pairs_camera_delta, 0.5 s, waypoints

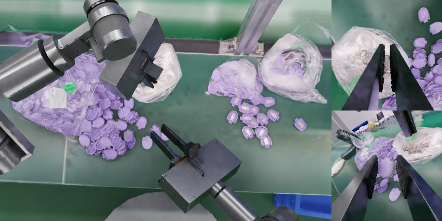R -12 54 936, -66 -62 41, 73 -43 53, 25. L -38 -69 976, 22 33 92, -47 86 -19, 5. Camera 1041, 0 -19 -98

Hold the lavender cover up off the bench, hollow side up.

R: position x=+10 y=+22 z=-51 rotation rx=-11.8 ry=-44.4 rz=+19.2 grip=-5 | L: position x=+2 y=+31 z=-38 rotation rx=+0.7 ry=+3.9 rz=+14.3 grip=-5
